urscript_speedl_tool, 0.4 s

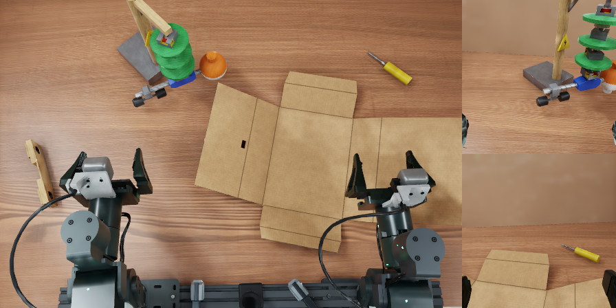R 248 708 224, -4 1 100, 100 3 4, 95. L -261 701 234, -5 15 99, 100 -1 5, 94. Camera 890, -4 95 32, 100 5 0

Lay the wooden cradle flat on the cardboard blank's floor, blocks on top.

speedl(in_tool([0.000, 0.000, 0.000, 0.00, 0.00, 0.00]), a=5) # right
rq_move(0) # right
speedl(in_tool([-0.062, -0.109, -0.030, 0.22, -0.50, -0.13]), a=5) # left
rq_move(1) # left
